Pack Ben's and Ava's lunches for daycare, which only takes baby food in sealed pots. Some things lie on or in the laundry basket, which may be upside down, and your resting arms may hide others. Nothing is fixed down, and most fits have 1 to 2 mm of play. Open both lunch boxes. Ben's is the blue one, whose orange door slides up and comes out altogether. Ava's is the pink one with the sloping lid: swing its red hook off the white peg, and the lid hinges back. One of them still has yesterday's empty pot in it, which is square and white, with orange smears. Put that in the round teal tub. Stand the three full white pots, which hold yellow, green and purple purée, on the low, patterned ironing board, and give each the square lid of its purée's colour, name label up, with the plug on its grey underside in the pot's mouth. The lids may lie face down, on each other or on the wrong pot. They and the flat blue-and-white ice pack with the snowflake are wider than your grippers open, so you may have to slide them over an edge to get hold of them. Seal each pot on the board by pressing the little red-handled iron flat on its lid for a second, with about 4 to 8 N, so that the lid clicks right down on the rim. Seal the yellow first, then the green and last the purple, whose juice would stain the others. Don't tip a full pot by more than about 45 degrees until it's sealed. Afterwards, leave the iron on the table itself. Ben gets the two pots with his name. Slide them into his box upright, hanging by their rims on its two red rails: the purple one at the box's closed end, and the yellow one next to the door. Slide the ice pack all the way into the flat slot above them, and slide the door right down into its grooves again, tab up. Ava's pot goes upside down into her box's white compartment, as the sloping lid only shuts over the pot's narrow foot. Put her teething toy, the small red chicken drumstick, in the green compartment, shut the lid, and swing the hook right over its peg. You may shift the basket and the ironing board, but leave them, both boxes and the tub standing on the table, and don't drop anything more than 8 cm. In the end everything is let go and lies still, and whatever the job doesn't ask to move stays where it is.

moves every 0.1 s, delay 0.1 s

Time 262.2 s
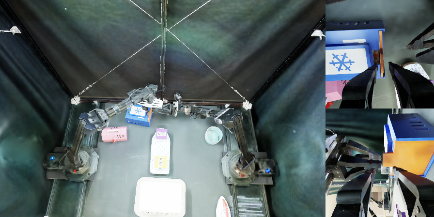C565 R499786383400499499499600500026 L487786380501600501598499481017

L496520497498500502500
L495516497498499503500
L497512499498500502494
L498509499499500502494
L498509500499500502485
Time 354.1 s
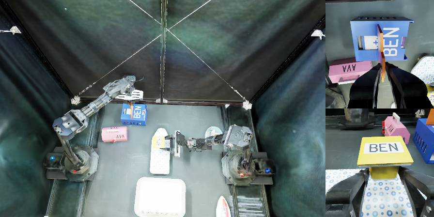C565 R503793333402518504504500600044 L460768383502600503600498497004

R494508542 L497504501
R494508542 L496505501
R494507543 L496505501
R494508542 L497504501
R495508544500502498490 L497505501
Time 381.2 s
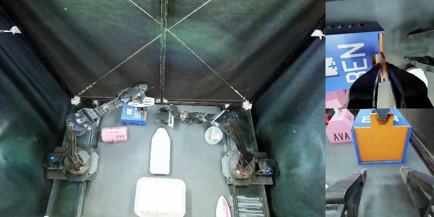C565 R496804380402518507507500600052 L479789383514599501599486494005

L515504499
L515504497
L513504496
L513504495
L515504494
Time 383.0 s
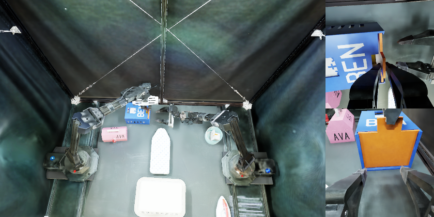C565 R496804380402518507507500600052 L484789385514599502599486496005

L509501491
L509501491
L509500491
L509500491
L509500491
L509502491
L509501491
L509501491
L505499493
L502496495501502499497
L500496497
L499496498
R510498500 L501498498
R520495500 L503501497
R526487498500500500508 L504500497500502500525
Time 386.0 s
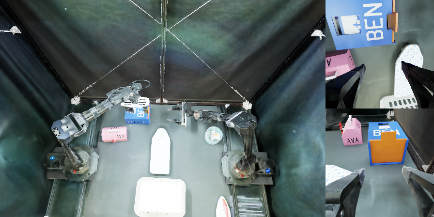C565 R514790377402518507507500600058 L471768371514599501599486495059

L492487488
L494488489
L495489491
L496489491
L495490491
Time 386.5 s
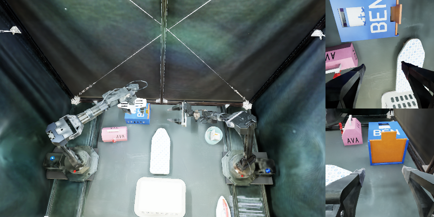C565 R514790377402518507507500600058 L468766368514599501599486495059

L495490491
L497492493
L498494495
L500494496
L500495496
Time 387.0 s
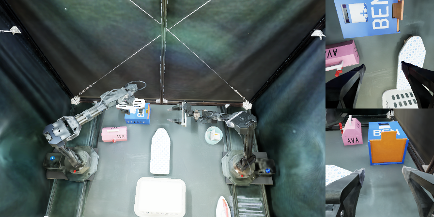C565 R514790377402518507507500600058 L467764366514599501599486495059

L501495496
L501495496
L500496497
L500498499
hold
hold
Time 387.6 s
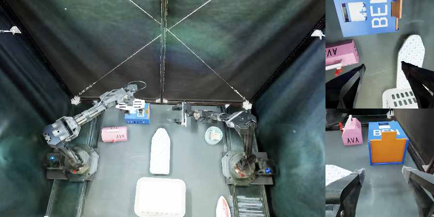C565 R514790377402518507507500600058 L467763366515599502599485494059

hold
hold
hold
hold
hold
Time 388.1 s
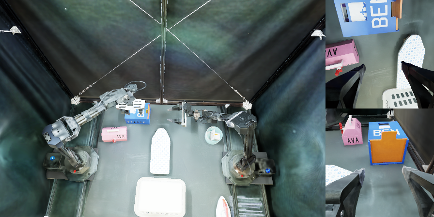C565 R514790377402518507507500600058 L467763366515599502599485494059

hold
hold
hold
hold
hold
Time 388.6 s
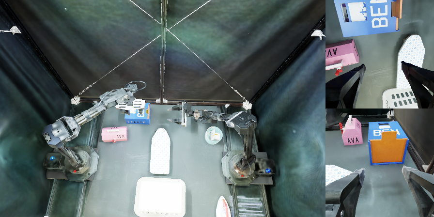C565 R514790377402518507507500600058 L467763366515599502599485494059

done
